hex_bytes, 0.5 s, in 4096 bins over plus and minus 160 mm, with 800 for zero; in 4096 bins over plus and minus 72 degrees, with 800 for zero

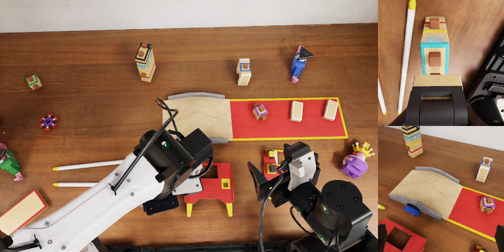R 179 574 149, -40 42 81, 90 0 44, 93. L -81 634 77, -22 97 -9, 28 -3 -96, 31. Camera 793, 0 93 36, 100 0 0

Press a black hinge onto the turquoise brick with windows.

7F88038017FB7FC7FA0008017FD7FD7F87FA805FFF
